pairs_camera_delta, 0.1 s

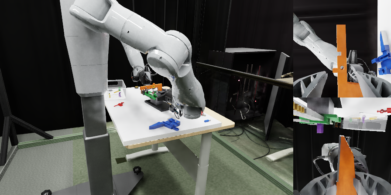R 72 -39 1010, -48 -27 83, -87 23 -43, 23. L 20 -75 1026, 22 37 -90, 1 93 38, 39. Camera 422, 0 -95 -32

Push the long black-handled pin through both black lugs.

R: position x=+1 y=-12 z=-4 rotation rx=+0.4 ry=+0.4 rz=+0.4 grip=-23 | L: position x=+13 y=-19 z=+46 rotation rx=+15.7 ry=+3.0 rz=-0.9 grip=+1
